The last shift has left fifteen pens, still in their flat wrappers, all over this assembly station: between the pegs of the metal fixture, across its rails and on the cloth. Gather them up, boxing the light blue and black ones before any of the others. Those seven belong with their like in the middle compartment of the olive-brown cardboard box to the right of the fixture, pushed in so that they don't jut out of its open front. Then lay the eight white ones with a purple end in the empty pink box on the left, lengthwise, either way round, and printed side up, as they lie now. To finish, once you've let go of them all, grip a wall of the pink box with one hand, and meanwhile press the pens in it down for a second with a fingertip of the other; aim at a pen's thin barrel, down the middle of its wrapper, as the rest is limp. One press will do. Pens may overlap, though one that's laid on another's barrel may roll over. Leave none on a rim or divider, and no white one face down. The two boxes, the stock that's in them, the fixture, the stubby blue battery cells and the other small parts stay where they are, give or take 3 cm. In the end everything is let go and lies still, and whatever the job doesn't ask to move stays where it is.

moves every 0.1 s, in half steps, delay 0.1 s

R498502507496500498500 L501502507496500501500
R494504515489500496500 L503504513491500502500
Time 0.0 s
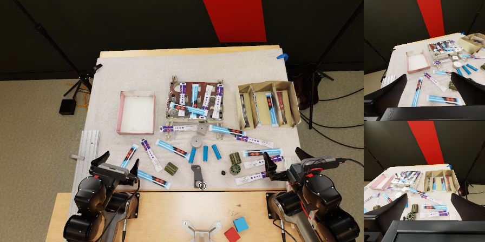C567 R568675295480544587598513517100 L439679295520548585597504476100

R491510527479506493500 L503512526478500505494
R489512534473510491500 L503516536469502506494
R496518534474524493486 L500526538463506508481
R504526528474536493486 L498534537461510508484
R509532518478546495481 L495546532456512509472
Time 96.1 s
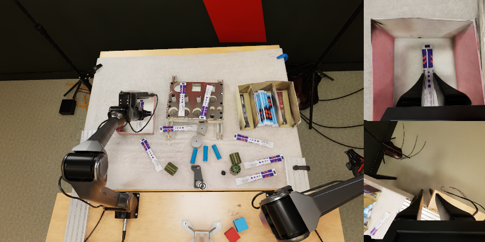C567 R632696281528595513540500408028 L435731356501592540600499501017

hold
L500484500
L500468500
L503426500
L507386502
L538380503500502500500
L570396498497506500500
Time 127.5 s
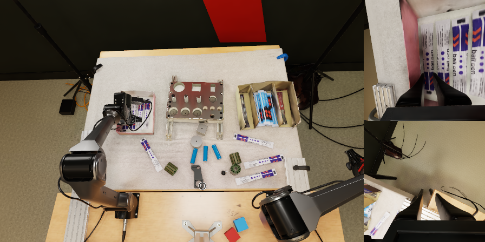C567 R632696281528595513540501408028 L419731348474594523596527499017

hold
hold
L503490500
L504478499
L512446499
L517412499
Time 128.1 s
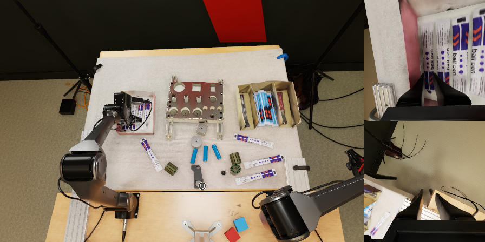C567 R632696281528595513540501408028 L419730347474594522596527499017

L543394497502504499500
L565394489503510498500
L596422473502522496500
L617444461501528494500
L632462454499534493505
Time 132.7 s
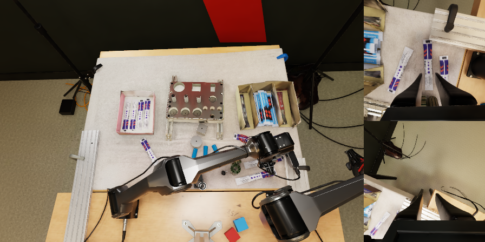C567 R632696281528595513540501408028 L566722300523597504522499402027

L514576499502502493500
L512568499
L507552499
L504540499
L502528499500500500473
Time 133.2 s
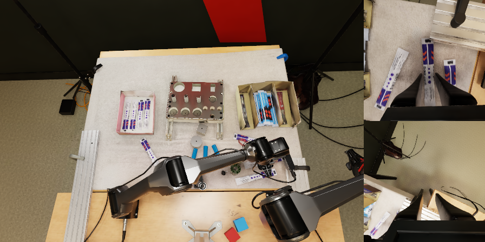C567 R632696281528595513540501408028 L568732300526596505522500402027

L502522499498500501473
L499520498500500503486
L499518498500500503493
L499518498500500503493
L499518498500500503493
L499506498
L499492498
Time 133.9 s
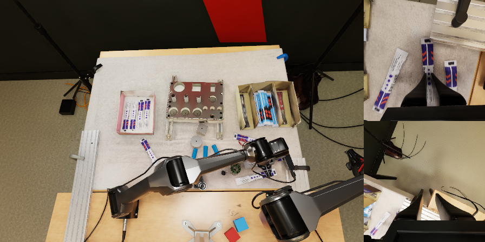C567 R632696281528595513540501408028 L568733300526596505522500402008

L499458498
L497424500
L497406500
L497402500
L497432500
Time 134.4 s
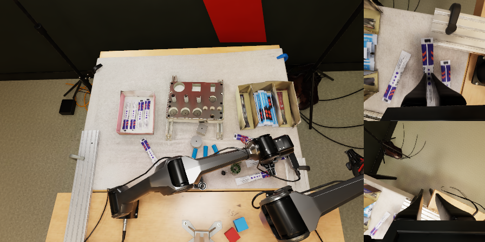C567 R632696281528595513540501408028 L569721300525597505521499402008

L494460499
L494482499
L496488501
L497488500
L497488500
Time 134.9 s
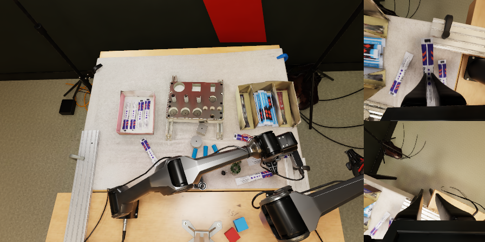C567 R632696281528595513540501408028 L569719300525597505521499402008

L498488501
L501488502
L501490502
L501490502
L501494502
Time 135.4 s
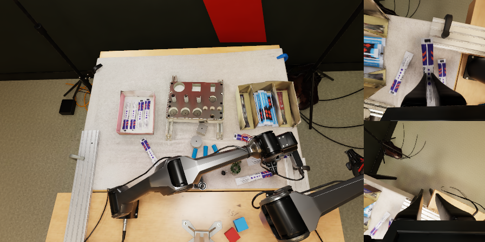C567 R632696281528595513540501408028 L569717300525597505521499402008

hold
hold
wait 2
L482496506500496500493
L466488514500490500493
L428478531500480500493
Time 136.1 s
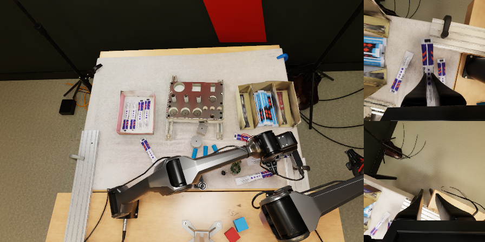C567 R632696281528595513540501408028 L566716299524597505522499402008

L403472548502470499493
L381474566502460499493
L372478570502458499493
L368482568502456499493
L367484567502458499493
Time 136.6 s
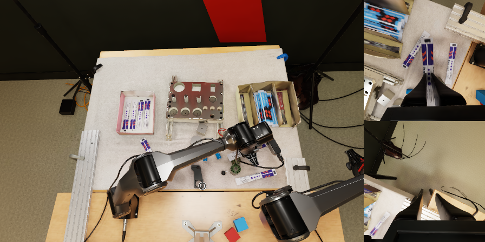C567 R632696281528595513540501408028 L543709309522597510543499410008

L366486565502458499493
L366486565502458499493
L364486564500456500493
L364486564500456500493
L365488561500458500493
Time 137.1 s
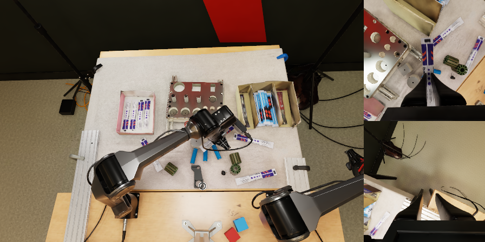C567 R632696281528595513540501408028 L515704321519597516566499425008

L362488561501458502493
L361488559500458503493
L361490559500458503493
L358490556497458502493
L357492554497460502493
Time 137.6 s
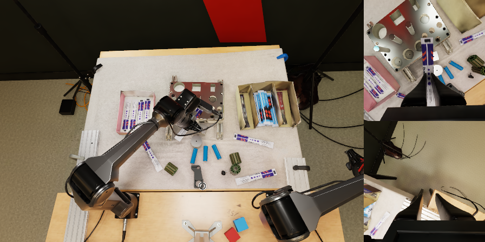C567 R632696281528595513540501408028 L485699334514597522587499450008

L357498551497462502493
L359504550497462502493
L363526547495464504493
L368546546495464504493
L372562545496466501493
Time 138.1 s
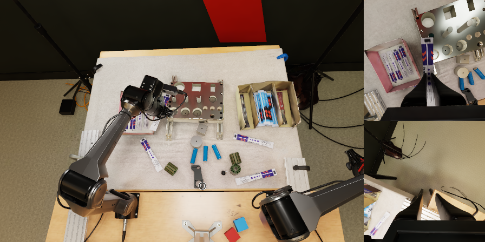C567 R632696281528595513540501408028 L457700345506597524597500476008

L373572549497466500493
L379578550497466500493
L383582549497466500493
L412594537496476498493
L436606525497482500493
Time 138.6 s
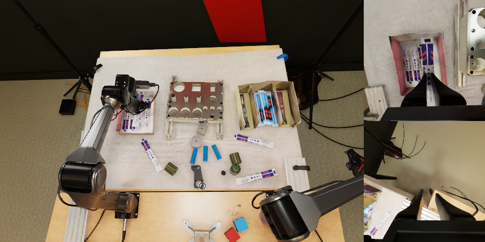C567 R632696281528595513540501408028 L434714354500597524600501498008

L467608510499492498493
L488602504
L496576501
L498552501
L500532500
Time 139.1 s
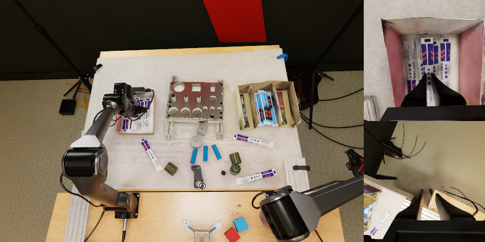C567 R632696281528595513540501408028 L431728355499597524600501500008

L500522497
L499518496
L501518494
L501518494
L501518494
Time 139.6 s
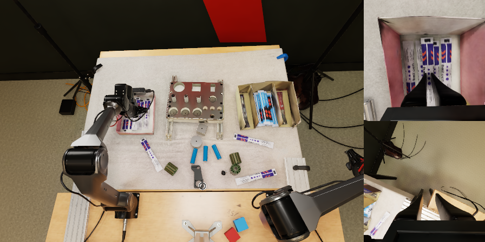C567 R632696281528595513540501408028 L431729355499597524600501500008

L499514496
L499508496
L499504498
hold
hold
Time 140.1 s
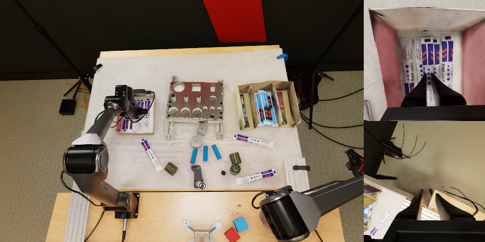C567 R632696281528595513540501408028 L431731354500597523600500500008

hold
L500500500500500500514
L500500500500500500509
L500500500500500500506
hold
hold
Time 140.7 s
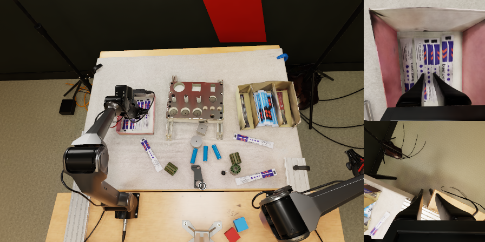C567 R632696281528595513540501408028 L431731354500597523600500500017

hold
L500486500
L500472500
L504436499
L508398501
L538390496504512499500
L564402488506524501500
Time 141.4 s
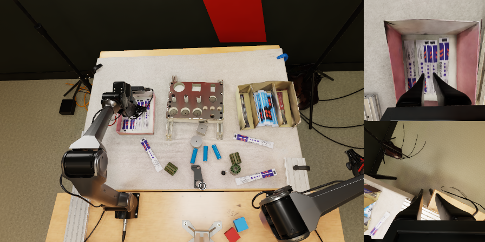C567 R632696281528595513540501408028 L433718354501597524600500498017

L601432474507538499500
L624452466509546498500
L635466465509550498505
L636476462508552497505
L636480462509552495506
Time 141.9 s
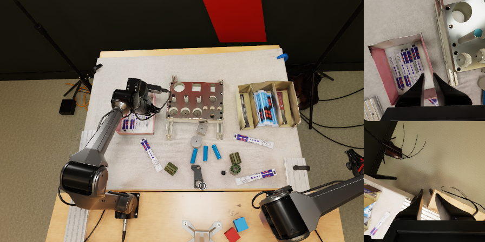C567 R632696281528595513540501408028 L458711349510596526594499466022

L634480463511550494500
L635478465511550494500
L636478466511550494500
L638478468512552493500
L640478471511552491500
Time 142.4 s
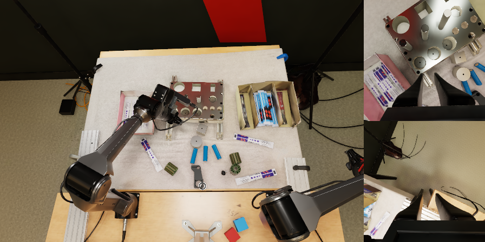C567 R632696281528595513540501408028 L485709341523594526576499436024

L640480471508552491506
L640482468508550491506
L639480467508550491500
L639482467507552489500
L641480465507552489500
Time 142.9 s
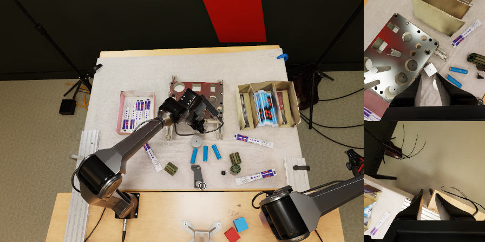C567 R632696281528595513540501408028 L512707335536591518549498413030

L641480465506552488500
L638480462504552489500
L637482461504552489500
L635484458503552490500
L633486456500552490500
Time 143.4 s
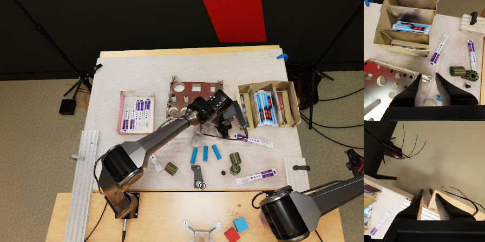C567 R632696281528595513540501408028 L541706330548588506515498401030

L631502456498550491500
L625518455498550491500
L618544456499548493500
L612562458499546493500
L586556463498536494500
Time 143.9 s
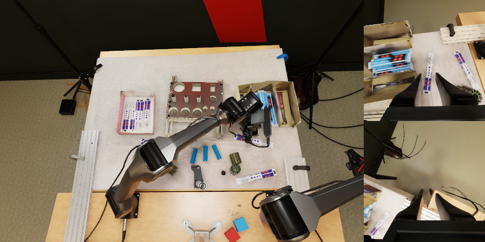C567 R632696281528595513540501408028 L566715323552585489483497402030

L563540470498526497500
L534514481498514497500
L516492488500508497500
L508484491
L507482492
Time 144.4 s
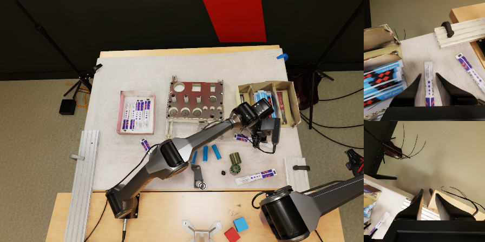C567 R632696281528595513540501408028 L571721321551584484475496403030

L505484491
L503488490
L504490492
L503490495
L503490498
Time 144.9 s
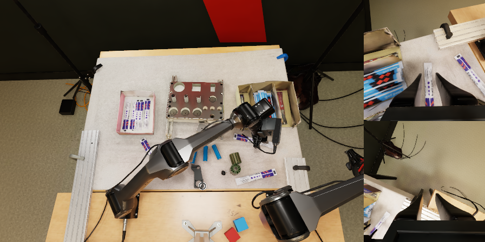C567 R632696281528595513540501408028 L572719320552584483474497404030

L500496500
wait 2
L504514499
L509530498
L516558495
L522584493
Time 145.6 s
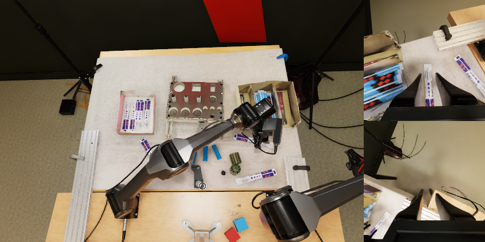C567 R632696281528595513540501408028 L573722320553583483473498404030

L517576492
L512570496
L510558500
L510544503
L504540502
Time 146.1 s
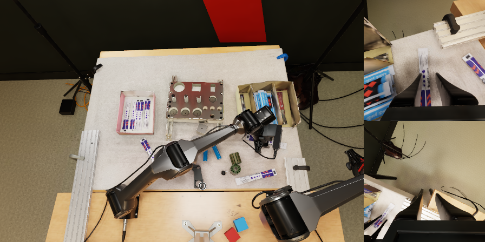C567 R632696281528595513540501408028 L576730319553583483472498404030

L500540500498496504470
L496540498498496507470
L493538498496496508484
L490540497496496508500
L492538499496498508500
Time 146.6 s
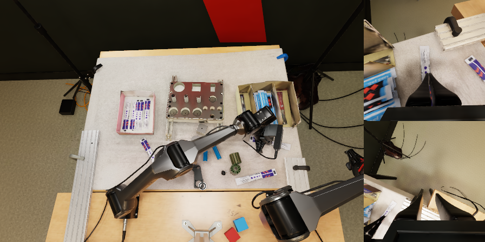C567 R632696281528595513540501408028 L577730319555582483472499404000

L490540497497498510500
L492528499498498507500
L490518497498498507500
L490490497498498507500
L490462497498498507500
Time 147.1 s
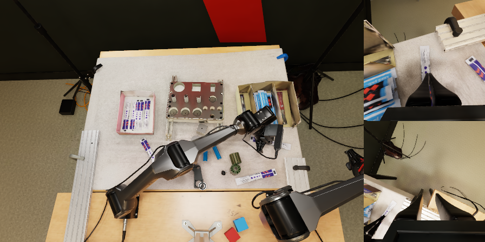C567 R632696281528595513540501408028 L577730319554582483473499404000

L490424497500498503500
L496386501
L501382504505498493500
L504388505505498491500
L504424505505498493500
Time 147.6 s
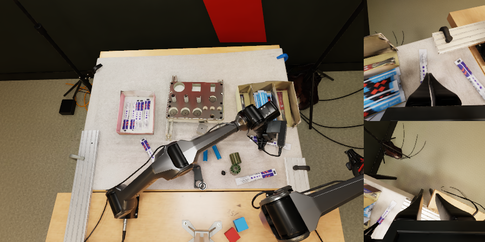C567 R632696281528595513540501408028 L576718318552583482473496404000

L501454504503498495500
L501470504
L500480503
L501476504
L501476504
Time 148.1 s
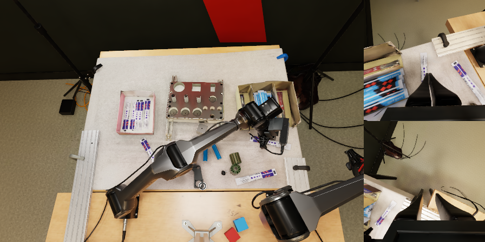C567 R632696281528595513540501408028 L576715318553583482473496404000

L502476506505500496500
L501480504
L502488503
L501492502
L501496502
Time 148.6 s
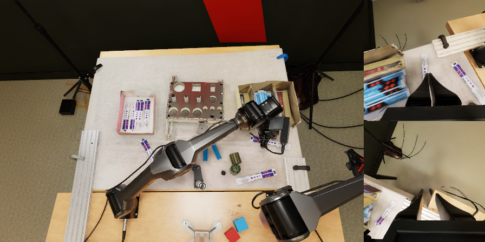C567 R632696281528595513540501408028 L576712319554583484474498404000

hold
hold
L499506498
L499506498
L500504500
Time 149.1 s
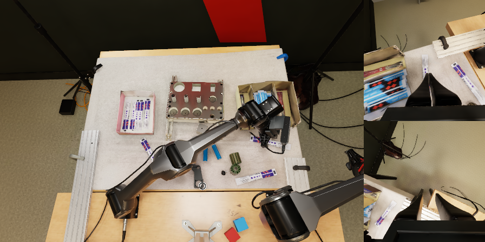C567 R632696281528595513540501408028 L577711319554583484474499404000

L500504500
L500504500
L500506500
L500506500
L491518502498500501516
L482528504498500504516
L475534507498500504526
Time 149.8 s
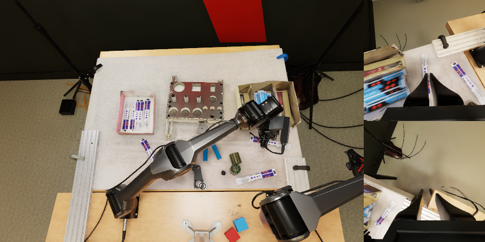C567 R632696281528595513540501408028 L575716318551584483473497404018

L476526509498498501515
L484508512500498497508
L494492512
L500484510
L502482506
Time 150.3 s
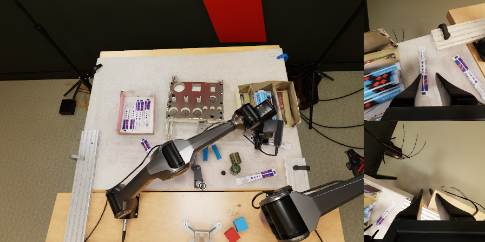C567 R632696281528595513540501408028 L572719318550585482474496404030

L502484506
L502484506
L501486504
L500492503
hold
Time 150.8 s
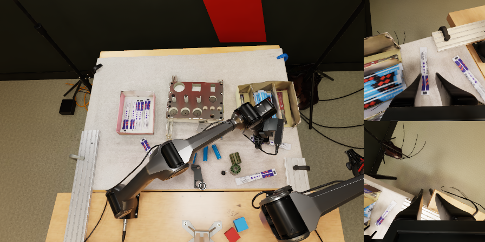C567 R632696281528595513540501408028 L572717319552584484474497403030

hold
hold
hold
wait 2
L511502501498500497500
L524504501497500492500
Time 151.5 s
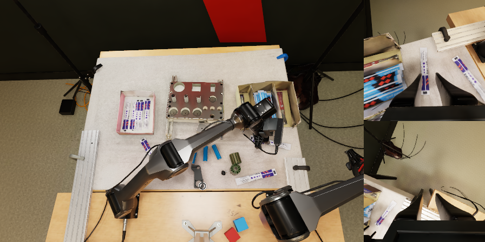C567 R632696281528595513540501408028 L572717319552584483474497404030

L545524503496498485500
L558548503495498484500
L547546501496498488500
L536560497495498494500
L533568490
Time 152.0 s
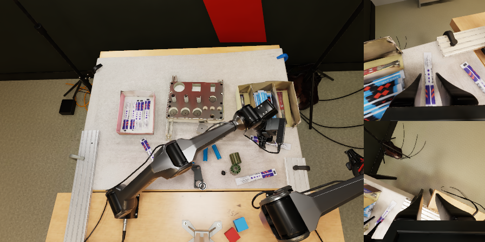C567 R632696281528595513540501408028 L580726321559579482474497403030

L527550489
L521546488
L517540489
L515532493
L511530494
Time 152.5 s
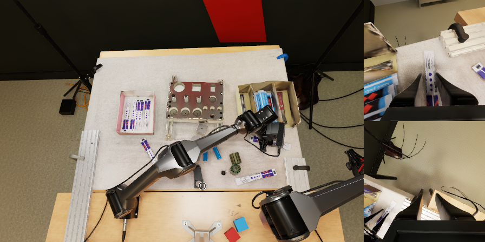C567 R632696281528595513540501408028 L583732321561577482474497403030

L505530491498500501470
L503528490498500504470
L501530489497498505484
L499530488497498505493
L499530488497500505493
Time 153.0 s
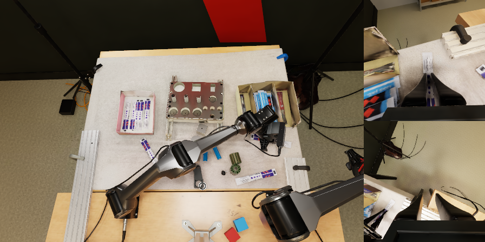C567 R632696281528595513540501408028 L584732321562576483474499403008

L497530487497500505493
L497520487497500505493
L499510488497500505493
L499480488
L497452490500500503493
L497414492500500497493
L500376500505500491493
